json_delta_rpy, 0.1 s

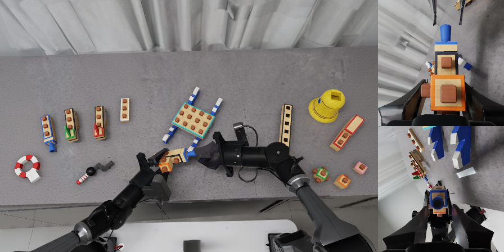R 248 -32 131, 17 88 -45, -52 -30 -80, 34. L 258 70 97, 75 -60 -27, -52 -29 -81, 43. Camera -6 -8 888, 42 1 -91, -2 -100 -2

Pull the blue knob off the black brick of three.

{"right": {"position": {"x": 0.6, "y": 3.3, "z": -1.8}, "rotation": {"roll": 0.0, "pitch": 0.0, "yaw": -0.1}}, "left": {"grip": 0.00}}
